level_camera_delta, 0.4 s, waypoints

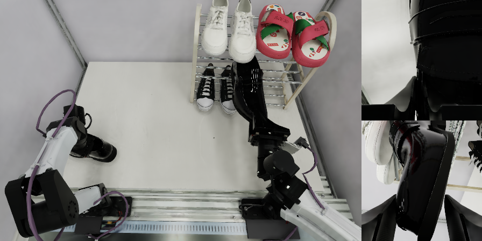R 248 597 366, 17 -8 98, 8 99 7, 49. L -381 781 313, -42 91 8, 26 4 96, 4. Camera 861, 0 86 51, 100 1 0

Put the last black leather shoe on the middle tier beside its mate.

R499490509506504500458 L512459508503537497496
